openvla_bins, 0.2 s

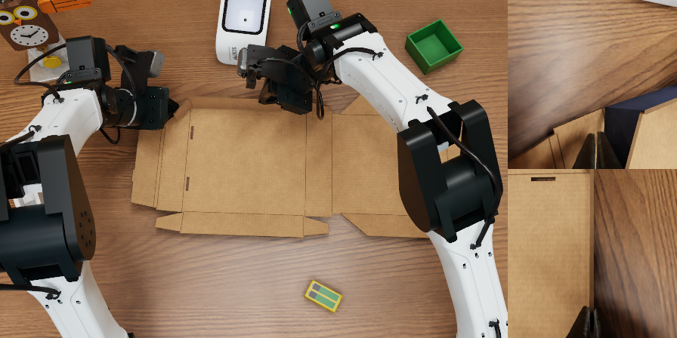R 20 -121 950, -56 27 78, 4 -94 35, 3. L -142 -106 963, 55 -8 83, 83 7 -55, 0. Camera 905, -4 -32 -95

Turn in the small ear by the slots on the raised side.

128 128 128 128 128 128 0 133 131 127 128 128 128 0
